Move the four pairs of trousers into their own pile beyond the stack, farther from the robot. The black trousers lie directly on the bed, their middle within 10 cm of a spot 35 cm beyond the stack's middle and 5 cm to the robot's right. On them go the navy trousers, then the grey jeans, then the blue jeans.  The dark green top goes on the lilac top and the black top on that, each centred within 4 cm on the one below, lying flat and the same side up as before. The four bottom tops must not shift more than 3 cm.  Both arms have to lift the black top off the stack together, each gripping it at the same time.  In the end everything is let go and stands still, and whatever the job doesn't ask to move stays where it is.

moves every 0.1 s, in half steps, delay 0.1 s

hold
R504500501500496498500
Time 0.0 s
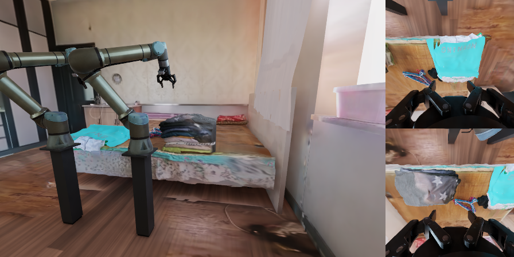C510 R455476582507589546402497520087 L281476615509589544402500520088

R509502502497494497500
R515504502497490495500
R517504502496486493500
R521504503496482491500
R526504504493478489500
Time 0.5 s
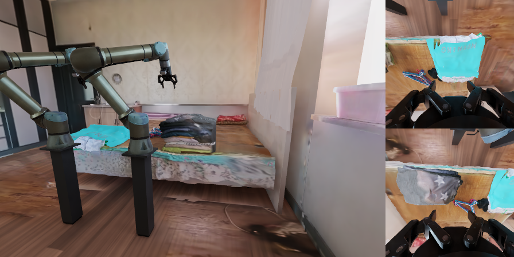C510 R458477582507590544401502511087 L281476615509589544402500520088

R532506504493476487500
R536508505492472485500
R538510505492470485500
R543510506490468486500
R545512505490464486500
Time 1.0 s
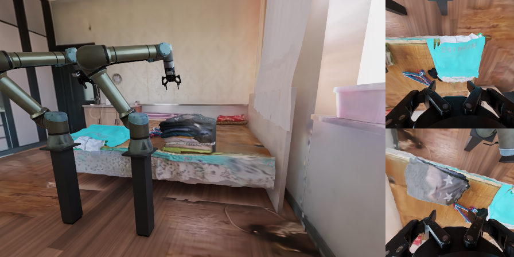C510 R466480583507592539402513485087 L281476615509589544402500520088

R549514504490462484500
R550516504490460484500
R553516505487458483500
R555518505488456484500
R555520505488454484500
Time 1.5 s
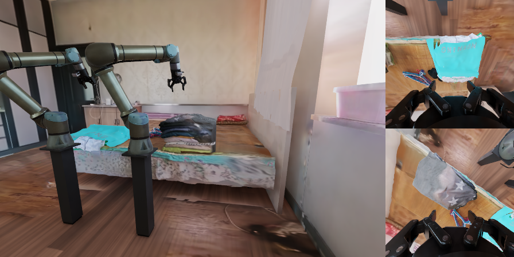C510 R477483584506594533413521456087 L281476615509589544402500520088

R556522502488452484500
R559524504488450484500
R560526501486448485500
R560528501486448487500
R560528501486448487500
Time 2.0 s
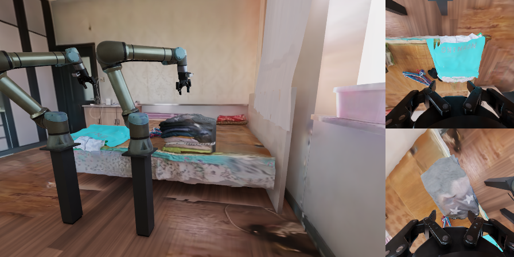C510 R490489585505597525441524423087 L281476615509589544402500520088

R562530501489448488500
R562532499487446489500
R561534497487446491500
R559534498487446491500
R559534498490446492500
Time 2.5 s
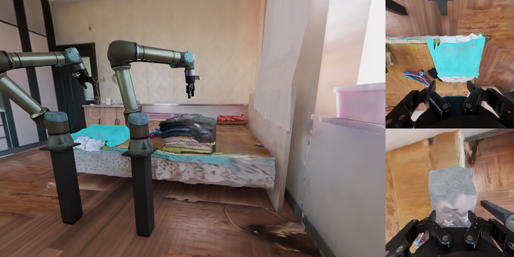C510 R503497585504598518480518404087 L281476615509589544402500520088

R557536496490446492500
R556536494488448495500
R554538495488450495500
R552536495489450497500
R550536494491452496500
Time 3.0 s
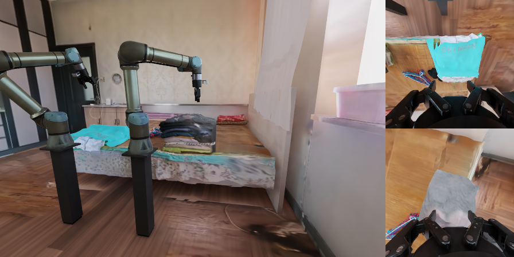C510 R516506584502599510522510403087 L281476615509589544402500520088

R548536494491454498500
R546536493491456498500
R542534494492458500500
R539532492494460500500
R537530493494462501500
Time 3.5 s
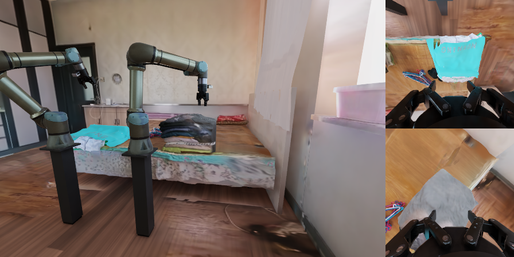C510 R526514582500600504555503416087 L281476615509589544402500520088

R535528493494466501500
R532526494494468501500
R525524494496472501500
R523520494498476500500
R519516495498482500500
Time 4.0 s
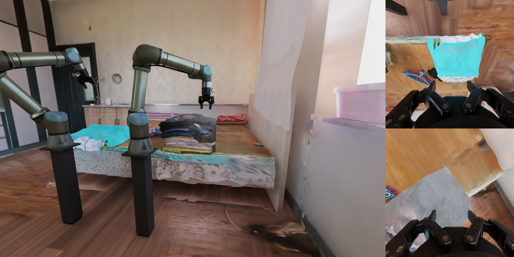C510 R532520581499600501574501432087 L281476615509589544402500520088

R517514496498484500500
R512510497498488500500
R510506498498492500500
R506502499
hold
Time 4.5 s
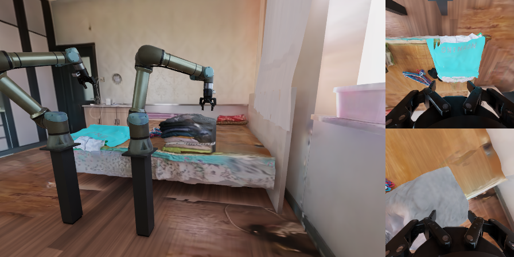C510 R534522580498600499579501439087 L281476615509589544402500520088

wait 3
L507498504
L525490516498502500500
L554480534494506500500
L585474551492510500500
L617472563490512500500
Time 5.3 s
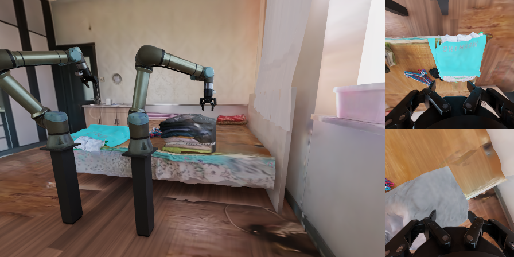C510 R535522580498600499579501439087 L289473620511590541403501523088

L648472572488514501500
L679476579486516501500
L707488578484518502500
L734504571483518504500
L756522557483518506500
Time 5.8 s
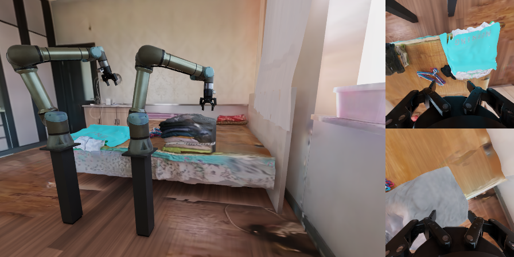C510 R535522580498600499579501439087 L337469639514595528407503537088

L775542542483520506500
L783564520484520508500
L786584496482520509500
L779602471484518510500
L766616452486518510500
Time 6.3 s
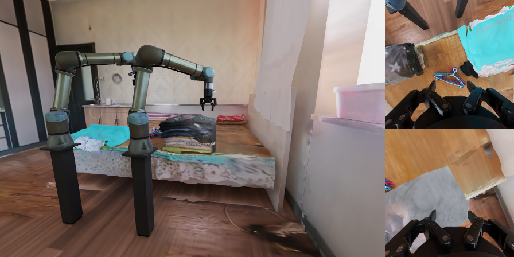C510 R535522580498600499579501439087 L401486640510599513414502550088

L747626432488516511500
L719628420488516511500
L691626413490514511500
L656614415492512508500
L623598422494508508500
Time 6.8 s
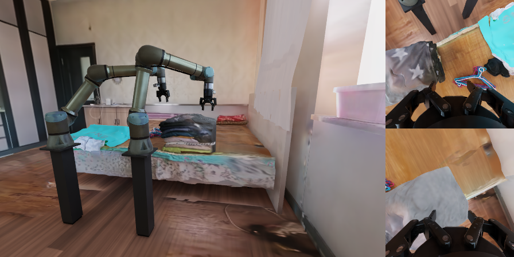C510 R535522580498600499579501439087 L447514622504600505420500560088

L588576439495506505500
L552550460497504505500
L520522483
L505506495
hold
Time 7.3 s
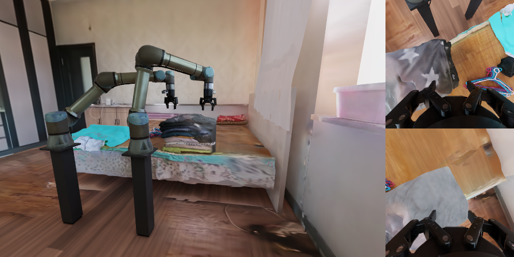C510 R535522580498600499579501439087 L456522615501600503421499562088

hold
hold
R499502502500500500460 L500504500500500500460
R499504502500500500460 L500506498500500500460
R499504502500500500460 L500506498500498500460
R499506502500500500475 L498504499500498500476
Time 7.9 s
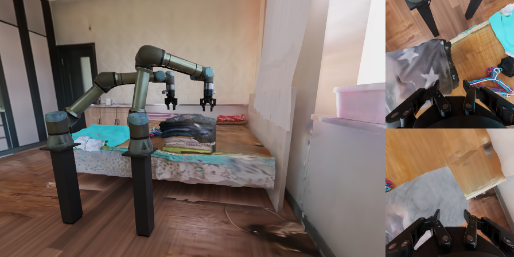C510 R535522580498600499579501439048 L456523615501600503421499561050

R499506502500498500492 L498500499500498498492
R497508505 L498502499
R497506505
R497508503 L498500500
R499506502 L496500501
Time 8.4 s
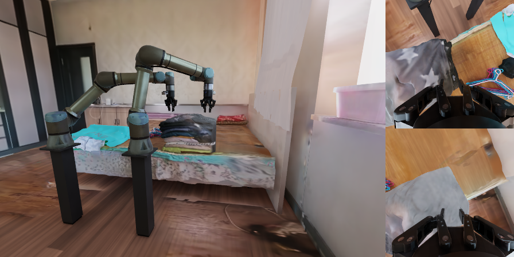C510 R534524581498600499580501440043 L456524615501600502421500561045

R499506502 L496500501
R499506504 L496500501500498500500
R499506504500498500500 L498500500
R497506503 L496500501
R497506503 L496502501
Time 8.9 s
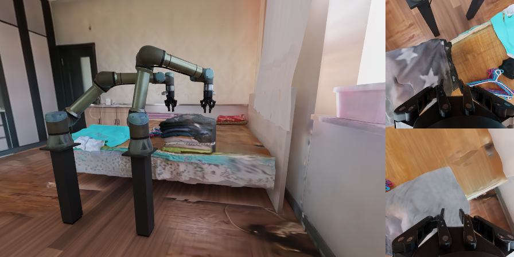C510 R534525581498600499580501440043 L455525615501600502420500560045

R497506503 L496502501
R499506502 L498500500502498500500
R499508502500498500500 L498500499
R499508502 L498500499
R497508505 L498500499
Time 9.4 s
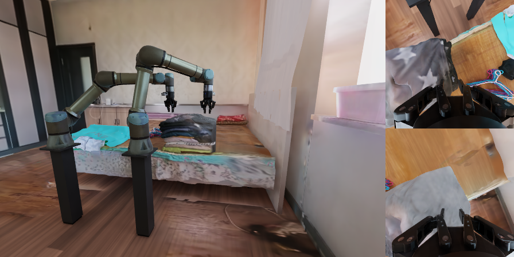C510 R534526582498600499581501441043 L455527615501600503419499559045

R497506503 L498500500500498500500
R497504503
R498504500 L498498500
R498506500 L500502500
R498508500 L500504500
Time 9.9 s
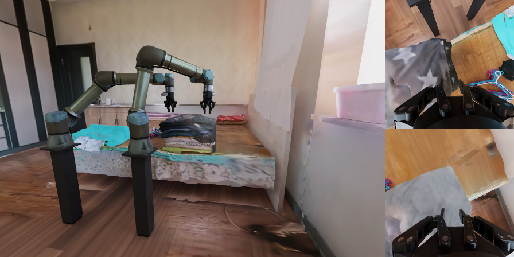C510 R534527582498600499581501441043 L454527614501600503419499559045

R500508500 L500504500
R500506500 L498504500
R500506500 L498504500
R498506500 L500502500
R498508500 L500502500
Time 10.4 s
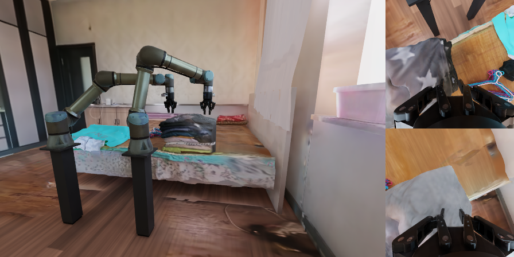C510 R534528582498600499581501441043 L454529614501600503419499559045

R498508500
R500506500 L500504500
R500506500
R500506500 L500504500
R498508500 L500504500
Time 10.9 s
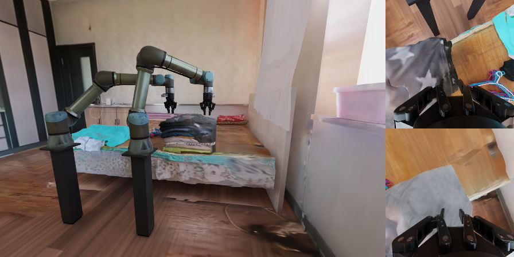C510 R534529582498600499581501441043 L454529614501600503419499559045

R498506500 L500504500
R498504500
R500504500 L498502500
R500506500 L498504500
R500508500 L500504500
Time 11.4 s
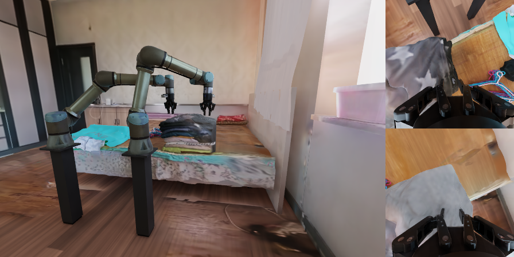C510 R534530582498600499581501441043 L454531614501600503419499559045

R500506500 L500502500
R500504500 L500502500
R500504500 L500504500
R500506500 L500502502
R500506500 L500504502
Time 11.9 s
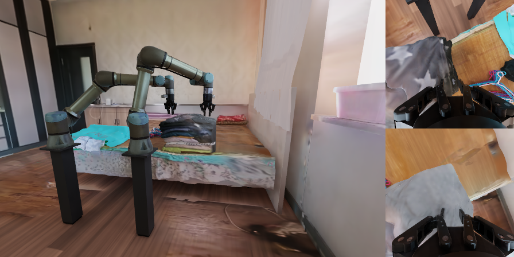C510 R534531582498600499581501441043 L454531614501600503419499559045

R500504500 L500504500
R498504500 L500506500
R498506500 L498508500
R500506500 L500506500
R500504500 L500506500
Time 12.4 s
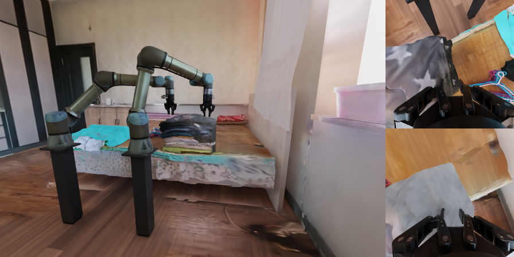C510 R534533582498600499581501441043 L454533614501600503419499559045

R500504500 L500504502
R500504500 L500506502
R500504500 L500506500
R500504500 L498506500
R500506500 L498508500
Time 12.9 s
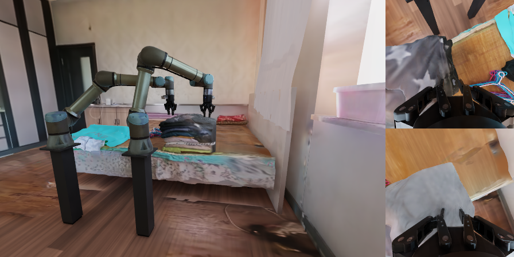C510 R534533582498600499581501441043 L454533614501600503419499559045

R500506500 L500508500
R500506500 L500504502
R500504500 L500504502
R500504500 L500506502
R500504500 L500508502
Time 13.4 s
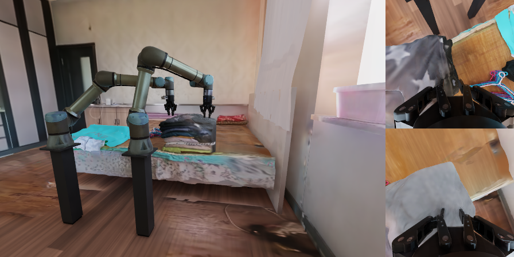C510 R534535582498600499581501441043 L455534615501600503419499559045

R500504500 L498510500
R500506500 L498510500
R500506500 L498508500
R500500500 L500500500
R500500500
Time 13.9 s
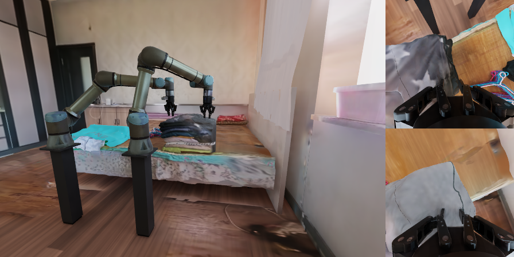C510 R534536582498600499581501441043 L454535614501600503419499559045

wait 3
R500502500
R500504500
R500506500
R498506499
R500500500
R500500500
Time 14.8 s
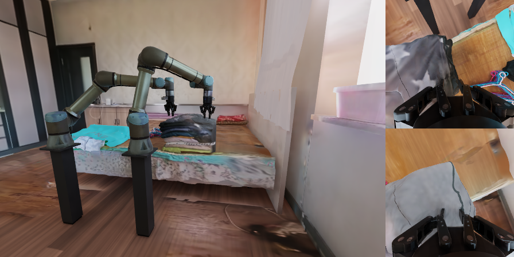C510 R534536582498600499581501441043 L454535614501600503419499559045

R500498500
hold
hold
R500498500500500500460 L500500500500500500460
R498496499501498498460 L500498502500500498460
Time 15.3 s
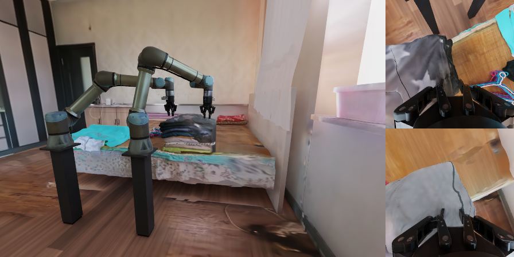C510 R534536582498600499581501441041 L454535614501600503419499559043

R498496499501498498460 L500498502500500498460
R498498499500498500475 L500498500500500500475
R496500501500500502488 L503496497500500500489
R498500500500500502488 L503496497500500500489
R498500500500500500488 L503498497500500498489
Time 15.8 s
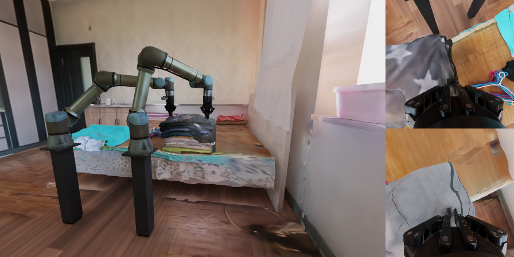C510 R534536582499600499581500441011 L454535615501600503419499558012

L503498497
L503498497
L501496498
L501496498
R494464501 L503460497
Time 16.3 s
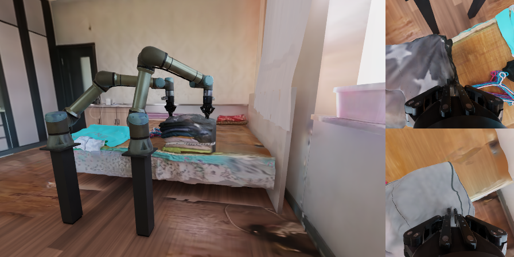C510 R534535582499600499581500441011 L454535615501600503419499558012

R492426502 L505426497
R493396504 L508398498
R493396504 L507400496
R496434501 L504440499
R498470500 L502476500
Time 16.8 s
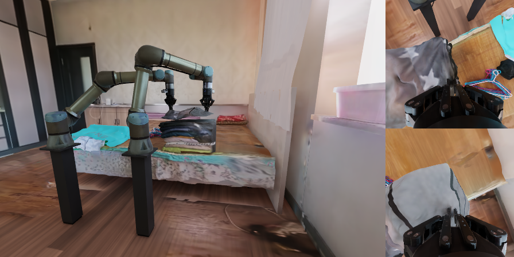C510 R533517583499600499581500441011 L455517614502600503419500558012

hold
hold
hold
R488498503 L490500500
R477500506 L478500503
R467500506 L467498506
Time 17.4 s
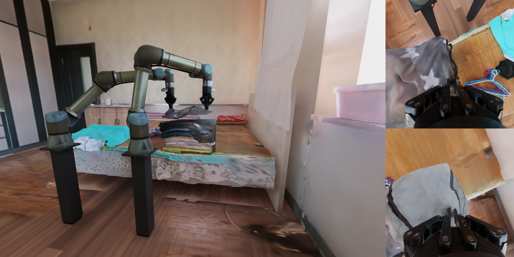C510 R531517583499600499581500442011 L454518614501600503419500559011

R468502506 L465492509
R468500506 L465494509
R469502508 L467492508
R467500508 L467494508
R467502508 L467494506
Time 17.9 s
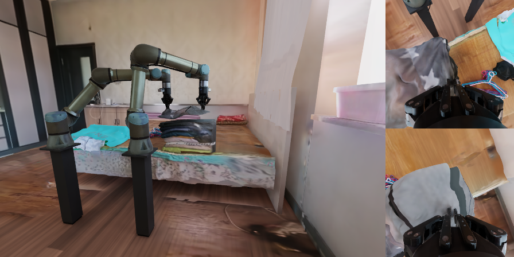C510 R524517585499600499581500442011 L446518616501600503419500559011

R479500505 L477494506
R479502505 L479494505
R476502504 L475494506
R468502506500498500490 L467494506
R468500506 L467494506
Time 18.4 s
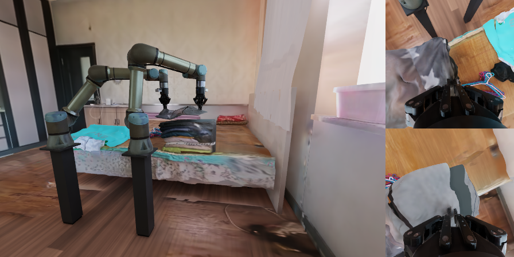C510 R517518586499600499581500442011 L439518617501600503419500559011

R467500508 L467496508500498500490
R467502508 L465494509
R469502508 L465494509
R468502506 L465494509
R478500503 L479494505
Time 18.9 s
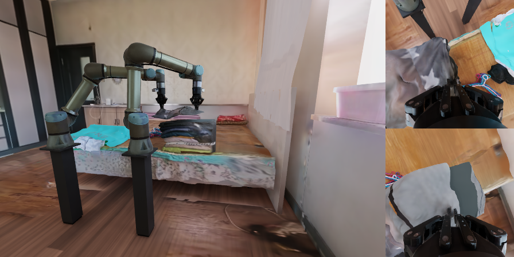C510 R511518588499600499582500442011 L433518619501600502419499558011

R478502503 L479494505
R477502506 L475496506
R467502508 L465496509
R467500508 L465494509
R467502506500498500490 L467494506
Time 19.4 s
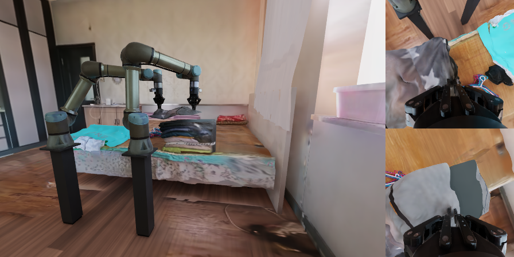C510 R504518590499600499582500442011 L426518620501600502418499558011

R468502506 L467494506
R468502506 L467496506500498500490
R469502508 L467496508
R479502505 L477496506
R479502505 L477494506
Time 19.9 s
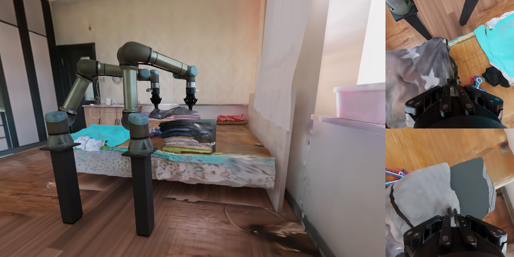C510 R498519591499600499582500443011 L420518621501600502418499557011

R474500504 L475494506
R467500506 L467496508
R468502506 L467496508
R468502506 L465496507
R469502508 L465494507
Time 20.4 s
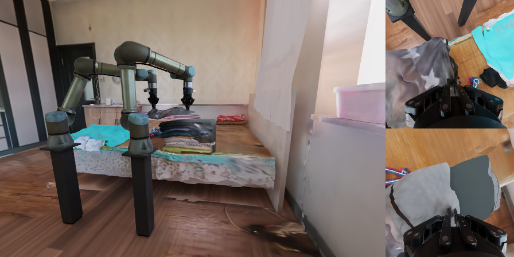C510 R491519593499600499582500443011 L413518622501600502418499557011

R467502508500498500490 L467496506501498498490
R467502506 L467496506
R478502503 L479496505
R478502503 L477494506
R477502506 L475496506
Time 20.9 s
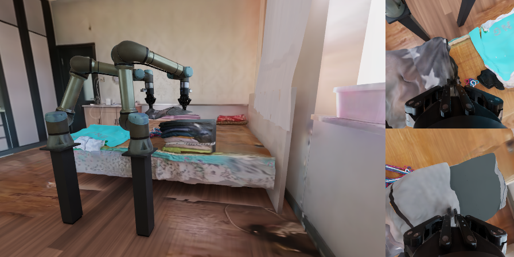C510 R485519594499600499583500444011 L407518623501600503418500557011

R467502506 L465496509
R468502506 L467496508
R467502506 L467496506
R469502508 L467496506500498500490
R467502508 L465496507
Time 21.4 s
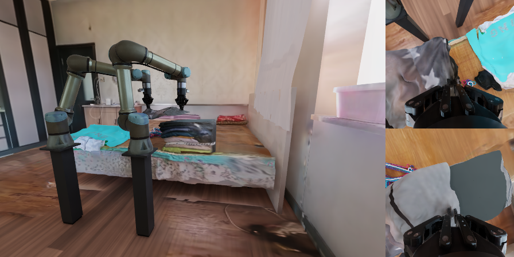C510 R479519596499600499583500444011 L400518625501600503417500556011

R468502506 L467496508
R478502503 L477496506
R478502503500498500490 L479496505
R474502504 L472496505
R467502506 L465496507
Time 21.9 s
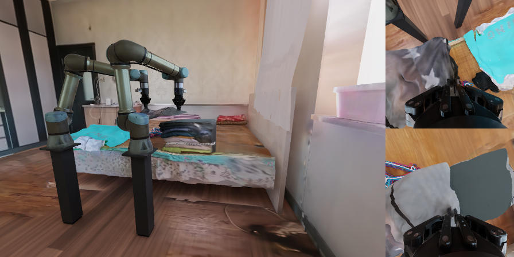C510 R473520597499600499583500444011 L394518626501600503417499556011

R468502506 L467496508
R469502508 L467496508
R469502508 L467496506
R467502506 L467496506
R467502506 L467498506500498500490
